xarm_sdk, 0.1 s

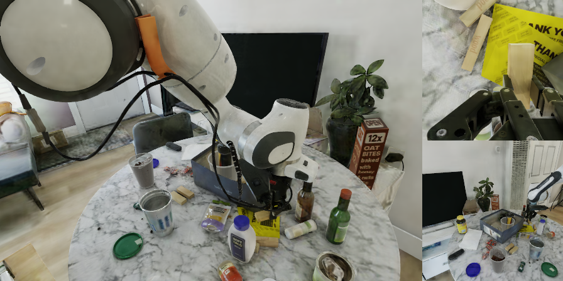R 632 -199 69, -1 9 -100, 59 80 6, 25. Camera 156 -416 590, 65 59 -47, 64 -76 -7
arm.set_servo_cartesian([632.2, -198.6, 69.4, 176.3, -3.6, 143.8])
arm.set_gripper_position(239)

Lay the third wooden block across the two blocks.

arm.set_servo_cartesian([588.1, -119.9, 117.3, 176.0, -4.5, 144.7])
arm.set_gripper_position(2)
